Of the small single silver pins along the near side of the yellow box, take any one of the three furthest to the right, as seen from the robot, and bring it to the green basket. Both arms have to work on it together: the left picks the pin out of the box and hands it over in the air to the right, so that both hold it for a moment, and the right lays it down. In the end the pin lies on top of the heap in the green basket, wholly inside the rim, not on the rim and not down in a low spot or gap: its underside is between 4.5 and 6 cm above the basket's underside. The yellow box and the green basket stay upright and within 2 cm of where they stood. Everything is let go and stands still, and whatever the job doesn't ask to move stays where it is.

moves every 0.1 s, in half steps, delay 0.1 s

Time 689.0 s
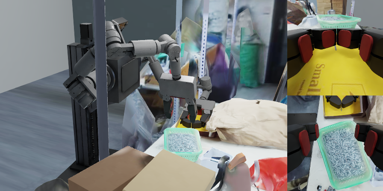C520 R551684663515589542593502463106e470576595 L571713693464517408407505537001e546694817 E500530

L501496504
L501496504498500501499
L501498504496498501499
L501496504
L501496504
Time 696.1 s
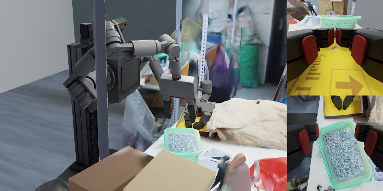C520 R551684663515589542593502463106e470576595 L573717695466514407407505535003e546694818 E500530

hold
hold
L500500500500500500505
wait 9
L500492500500500500496
L500484500
L501476502504500500500
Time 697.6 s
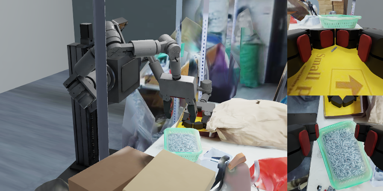C520 R551684663515589542593502463106e470576595 L573716696466514407407505535002e545695818 E500530

L501472504510500498499
L501484502507500497499
L501486502513494506499
L501478502522486513499
L501482502516490509499
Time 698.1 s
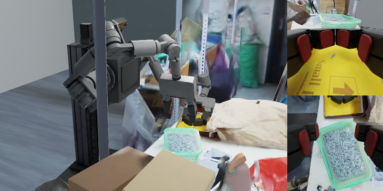C520 R551684663515589542593502463106e469576595 L573709696469524408405497531002e545695821 E500530

L503484503518488508499
L501482504526484514499
L501480504529482515499
L504484505529482515499
L504486505529484515499
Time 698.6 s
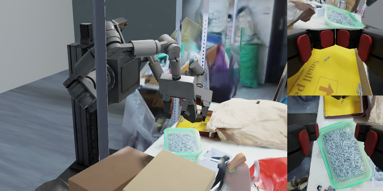C520 R551684663515589542593502463106e469576595 L573705697477540411403479515002e547693825 E500530

L506488504529484515499
L506492504529482515499
L504494505528482513499
L504494505528484513499
L506496504531484514499
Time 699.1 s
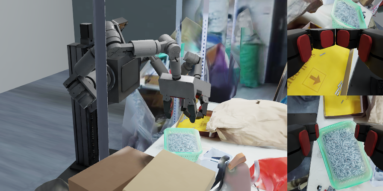C520 R551684663515589542593502463106e469576595 L574703699483560422407465493002e557682822 E500530

L506498504531482514499
L506498504529482515499
L506502504529484515499
L506506504529484515499
L504512505529484515499
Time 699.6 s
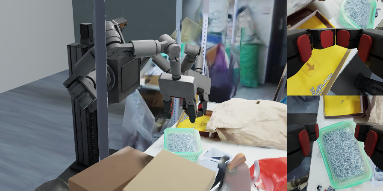C520 R551684663515589542593502463106e470576595 L575704700484577438416457468002e568667811 E500530

L504518505529482515499
L504520505524484512499
L504518505521488509499
L503518503519490510499
L503510501510494505499
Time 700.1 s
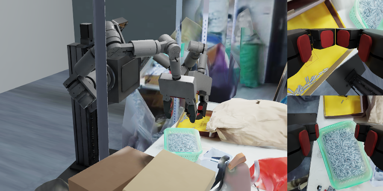C520 R551684663515589542593502463106e469576595 L576709701482587454426457448002e572657800 E500530

L501510502508496504499
L501512504511494507499
L501512502511494507499
L501512502510494505499e494496468
L501512502508494505499e492498469
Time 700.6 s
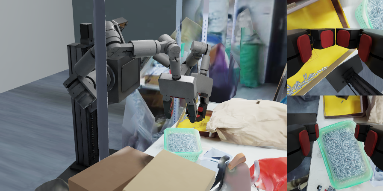C520 R551684663515589542593502463106e469576595 L576712702480589460430458442002e572652795 E500530

L501510502508496503499
L503508501508496503499
L503508501505496502499
L500508500505496502499
L500508500505498502499
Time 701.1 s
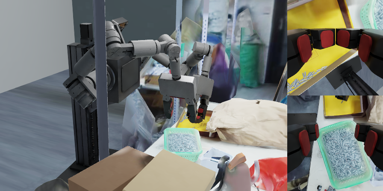C520 R551684663515589542593502463106e469576595 L576714702479591465434460436002e571651789 E500530

L501506502503498503499e492502479
L501504502503498503499e493504481
L501506502
L500506500504498500499
L500506500
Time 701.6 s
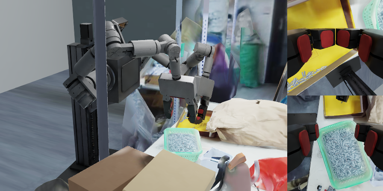C520 R551684663515589542593502463106e469576595 L576716702477592468436461434002e570650786 E500530

L500504500503498503499
L501504502
L503504501503498501499
L500506500504498500499
L500504500504498500499
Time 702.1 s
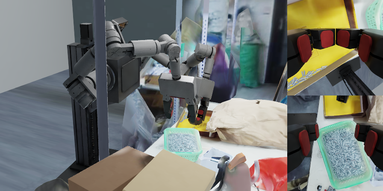C520 R551684663515589542593502463106e469576595 L576717703477593470438462431002e570649785 E500530

L500504500503498503499
L502504499
hold
hold
hold
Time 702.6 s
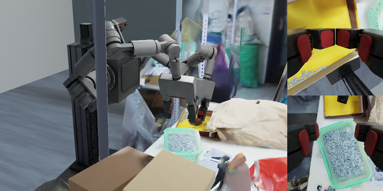C520 R551684663515589542593502463106e469576595 L577718703476593472439463430002e570648783 E500530

hold
L497506499
L497512497
L499514498
L500514500
L500510500
L500508500
L500506500
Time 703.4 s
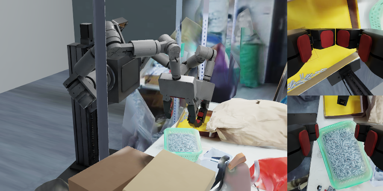C520 R551684663515589542593502463106e469576595 L576720702476593471439463430002e570650783 E500530

L500506500
L500504500
hold
L500502500500498500499
hold
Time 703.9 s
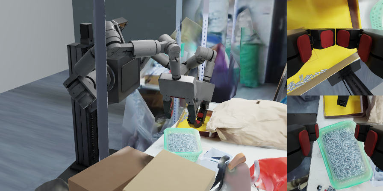C520 R551684663515589542593502463106e469576595 L576721702476593471439463430002e569650784 E500530

L499502496502494499499
L498500494502490499499
L497500493500488500499
L496502491500486500499
L496502489500482500499
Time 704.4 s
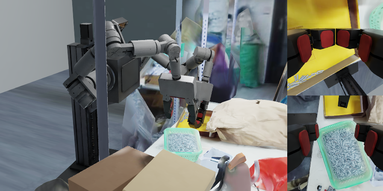C520 R551684663515589542593502463106e469576595 L576721700479593470445463425002e569653784 E500530

L495500487500482500499
L493500488500480500499
L493502488500480500499
L493502488500480500499
L496502489500478500499
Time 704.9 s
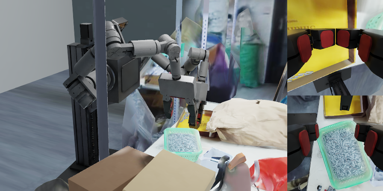C520 R551684663515589542593502463106e469576595 L575721697485593467459463416002e567658784 E500530

L496502489500480500499
L494500489500482500499
L494500489500482500499
L494502489500484500499
L497500493500486500499e505500509
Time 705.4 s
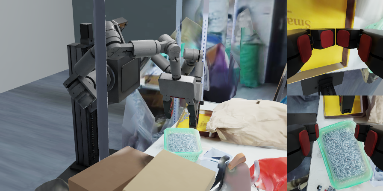C520 R551684663515589542593502463106e469576595 L573721694491593464473463411001e566661783 E500530

L498500494500490500499e507496512
L497500497500494500499
L497500497500494500499
hold
hold
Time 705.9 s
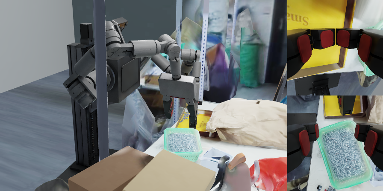C520 R551684663515589542593502463106e469576595 L573721693493593464479463409001e566660784 E500530

L500496500
L500494500e508488510
L500492500e510486509
L500490500
L500486500
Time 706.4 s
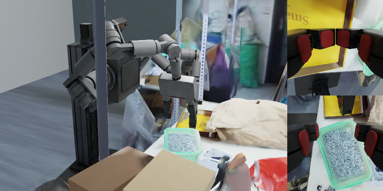C520 R551684663515589542593502463106e469576595 L572720693493593464479463409001e567659784 E500530

L500482500
L500476500
L498474501
L497472499
L500472500
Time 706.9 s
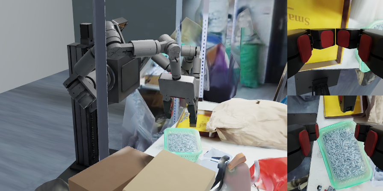C520 R551684663515589542593502463106e469576595 L573715693493593464479464409001e568655783 E500530

L500484500
L500496500
hold
hold
L500506506500514500499
L503512514500528500499
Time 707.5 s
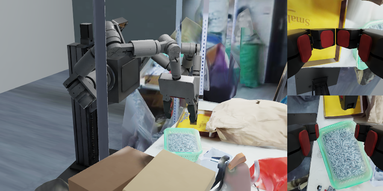C520 R551684663515589542593502463106e469576595 L572713693491593465475464410001e569653783 E500530

L504512516500532500499
L504512516500530500499
L504512516500530500499
L504512518502532499499
L504512516502532499499
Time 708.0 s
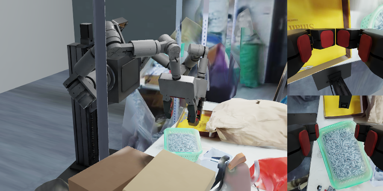C520 R551684663515589542593502463106e469576595 L574717699482594470450465421001e570650784 E500530

L506512515500532500499
L503514507500518500499
L501516502
L500516500
L500514500e493516494
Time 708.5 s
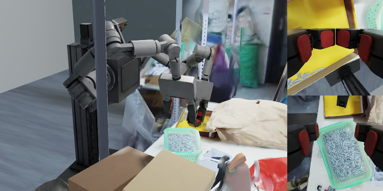C520 R551684663515589542593502463106e469576595 L575720700478594472439465429001e570648783 E500530

L500510500e493514492
L498510501
L498508501
L500506500
hold
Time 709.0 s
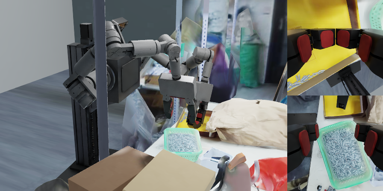C520 R551684663515589542593502463106e469576595 L575722700478594472439465429001e569650783 E500530

L500502500
L499502498
L499502498500498500499
L499502496500494500499
L500502496500492500499
L500502494500490500499
L497500493500490500499
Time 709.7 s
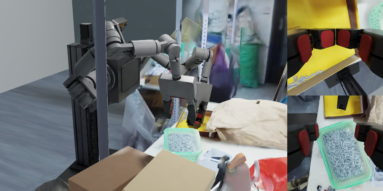C520 R551684663515589542593502463106e470576595 L575722699480594471443465426001e569652783 E500530

L497500493500488500499
L497500493500486500499
L496502491500484500499
L496502491500484500499
L496502491500484500499
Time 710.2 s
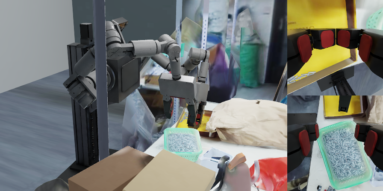C520 R551684663515589542593502463106e470576595 L574722697483593468453464419001e568655783 E500530

L496502491501484502499
L496502491501486502499
L496500491500486500499
L496500491500488500499
L497502493500488500499
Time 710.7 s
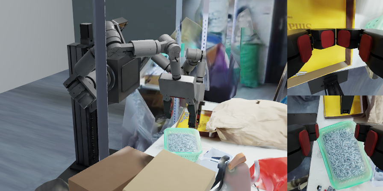C520 R551684663515589542593501463106e470576595 L573722694487593467464464414001e567657783 E500530

L498500494500490500499
L497502497500492500499
hold
L499502498502496499499e507492506
Le507490508
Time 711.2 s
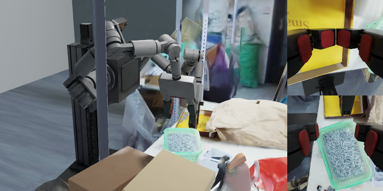C520 R551684663515589542593501463106e470576595 L573722693490594466469465412001e567659783 E500530

hold
L498496501
L500494500
L500492500
L500490500
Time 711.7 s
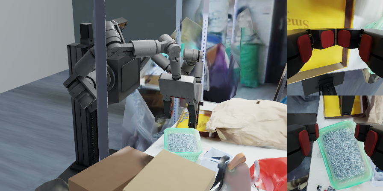C520 R551684663515589542593501463106e470576595 L573722693490594467470465411001e567657783 E500530

L500486500
L500482500
L500476500
L500472500
L499470498
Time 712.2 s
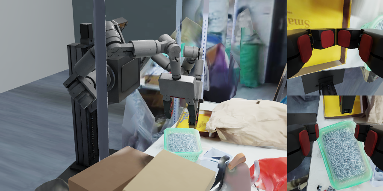C520 R551684663515589542593501463106e470576595 L573717694490594467470465411001e568654782 E500530

L500472500
L500478500
L500488500
hold
hold
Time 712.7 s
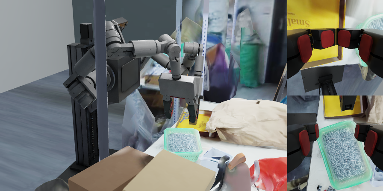C520 R551684663515589542593501463106e469576595 L573712694490594467470465411001e568652782 E500530

hold
L498488501489508493499
L498476501479518484499
L501478502476522481499
L499480503478520481499
L499482503478520481499
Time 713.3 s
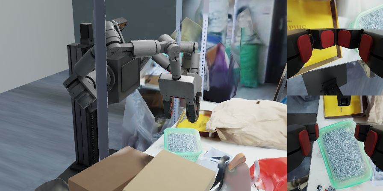C520 R551684663515589542593501463106e469576595 L572707693495588453453457423001e569659791 E500530

L499484503476520481499
L501488504477520483499
L499490503477520483499
L499492503477520483499
L499494503478522481499
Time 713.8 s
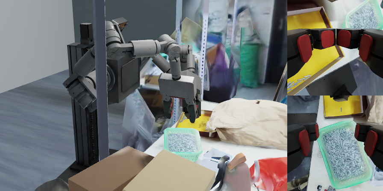C520 R551684663515589542593501463106e469577595 L572703693498577436432452445001e568669807 E500530

L500494500479524484499
L498502501485510489499
Re492550512 L498500501486512490499e548388677
Re491558516 L497500503487506488499e542324691
R500494500e493538515 L504498511482506487499e498294676
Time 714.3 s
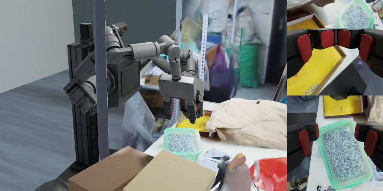C520 R551685663516589542593501463106e469582596 L570704692495568427419454463001e569665830 E500530

R499490498e493520511 L511490511475512486500
R496488501 L513492506474516482500
R500484500 L500498500476520481500
R500484500 L499504503477520483540
R500488500 L501504502477518485540
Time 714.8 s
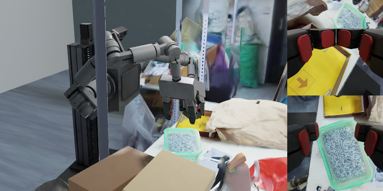C520 R552685662515589542593501463106e468587597 L572702694492552415408463486003e565649854 E500530

R500492500 L498508501477518485540e477586519
R500496500 L496512501477520483540e476600509
L494520502477522485540
L494520502477522485535
L496518500479518489540
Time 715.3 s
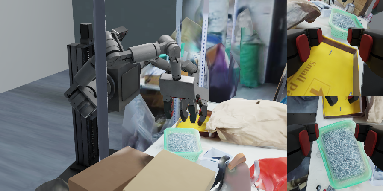C520 R552684662516589542593501463106e468586597 L573705694483535408403479510095e559667856 E500530

L496518500481514490513
L496516500486512490500
L496510500492508495500
L497506499492508496500
L500510500492508495500
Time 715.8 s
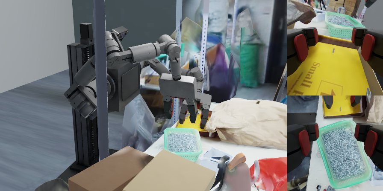C520 R552684662516589542593501463106e468586597 L572708694476526406403488522106e556681851 E500530

L500510500492508495500
L497508499492508495500
L497508499492506495500
L498508501494506496500
L498504501
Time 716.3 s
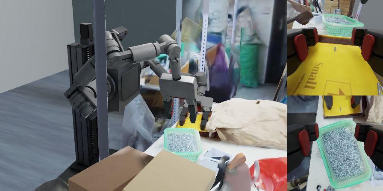C520 R552684662516589542593501463106e468586597 L572711694471521407404495529106e556687846 E500530

L500504500497502499500
L500504500497502497500
L500506500497504497500
L500504500495504498500
L498504501495504498500
